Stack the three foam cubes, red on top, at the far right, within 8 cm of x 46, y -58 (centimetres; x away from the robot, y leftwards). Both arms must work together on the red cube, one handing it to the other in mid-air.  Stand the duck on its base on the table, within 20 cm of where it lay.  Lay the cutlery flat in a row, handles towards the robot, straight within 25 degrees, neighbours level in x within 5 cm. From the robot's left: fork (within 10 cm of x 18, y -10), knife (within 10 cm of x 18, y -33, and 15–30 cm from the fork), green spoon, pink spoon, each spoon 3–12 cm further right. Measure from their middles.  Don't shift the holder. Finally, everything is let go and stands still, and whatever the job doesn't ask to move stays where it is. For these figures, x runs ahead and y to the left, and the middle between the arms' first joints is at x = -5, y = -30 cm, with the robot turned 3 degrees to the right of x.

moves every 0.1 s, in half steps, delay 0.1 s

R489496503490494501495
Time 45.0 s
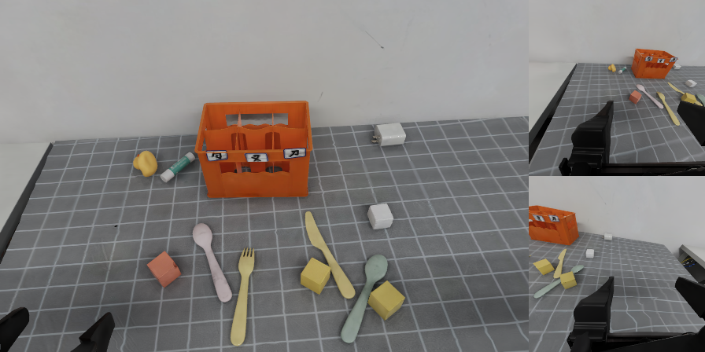C548 R584607296502537593599486503100 L439605292513536592599491489100

R477494505480488502495
R459488512467478503489
R446486518457472505491
R434492527449468502487
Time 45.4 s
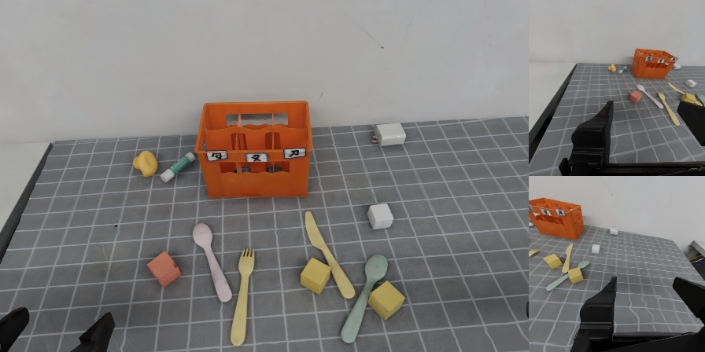C548 R580606297495548587599489512089 L439605292513536592599491489100

R427498534446466499490
R416514539444466493486
R410524542444468490490
R403542540445468483485
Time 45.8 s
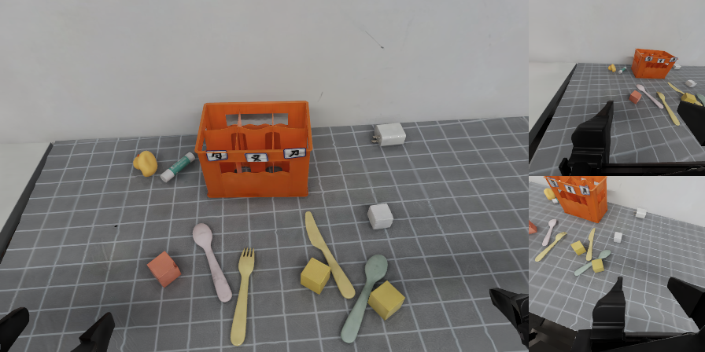C548 R567606302480573565594495535072 L439605292513536592599491489100

R397556537445468480489
R396570527451470478488
R401576517455472476492
R421568507467478479492
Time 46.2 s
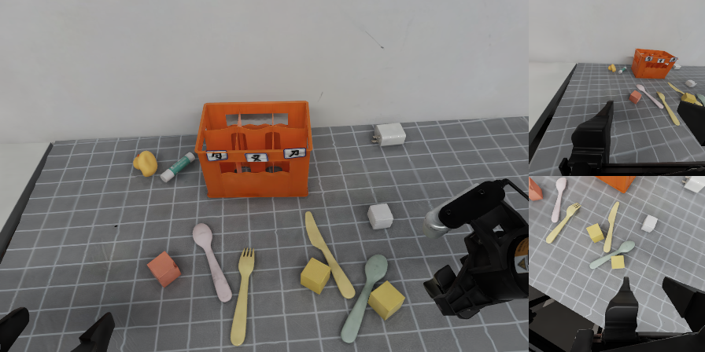C548 R550617308480591535585499552055 L439605292513536592599491489100

R441556501475484482495
R469534499485490490500
R487516498492496494500
R499504499
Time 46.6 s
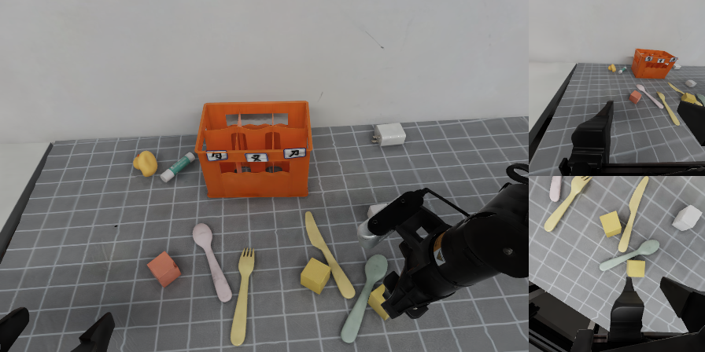C548 R540625309485597521580500560049 L439605292513536592599491489100

hold
hold
hold
R494526503
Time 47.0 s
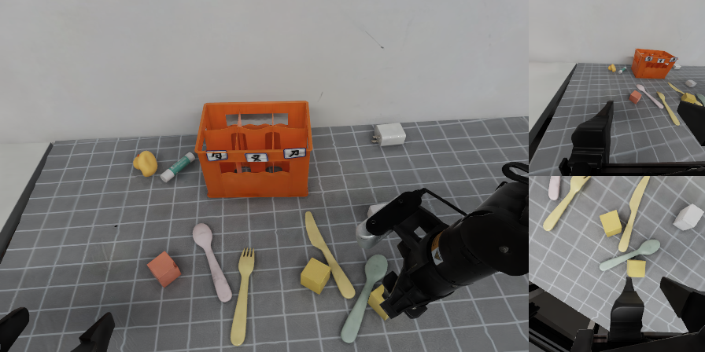C548 R540625309485597520580500560049 L439605292513536592599491489100

R491550508
R487564512
R488568511
R491558508
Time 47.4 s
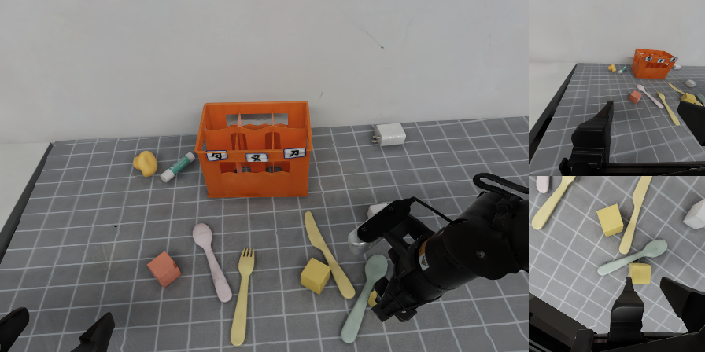C548 R539633310486597518580500560049 L439605292513536592599491489100

R496548507
R497528503
R500514500
R501506499503500500472
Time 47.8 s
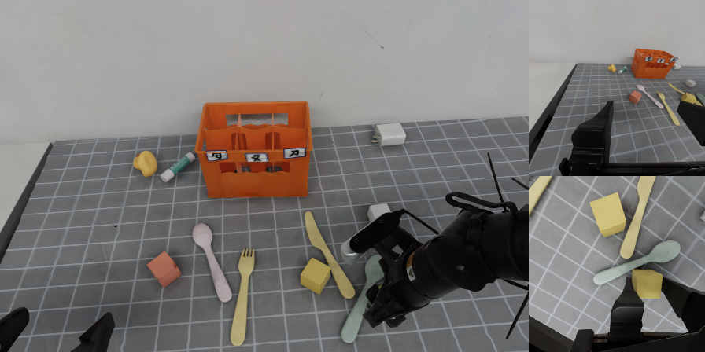C548 R538639311486597519580500560049 L439605292513536592599491489100

R501504499503500500472
R503504497501500499485
R503504497500500500493
R502504496500500500493
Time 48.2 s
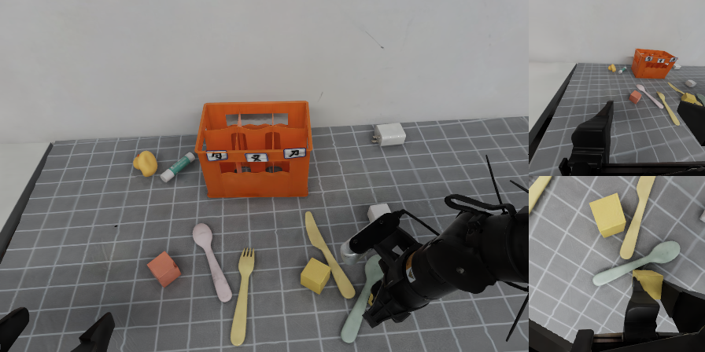C548 R538640311486597520580500560028 L439605292513536592599491489100

R501502499500500500493
R501502499
hold
hold
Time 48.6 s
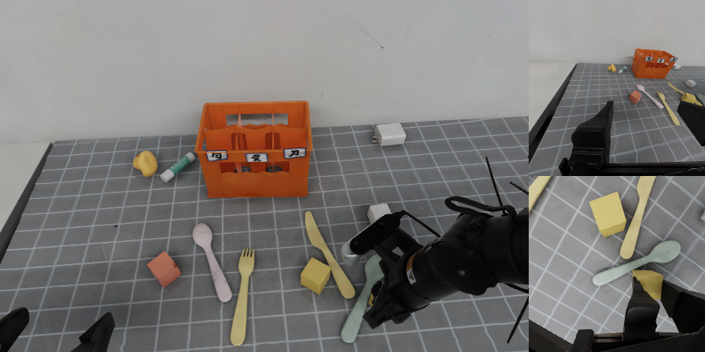C548 R538640311486597520580500560028 L439605292513536592599491489100

hold
R501472499500500500504
R503446497
R504418530500508500500
R500400566501514501500
R506422610501524501500
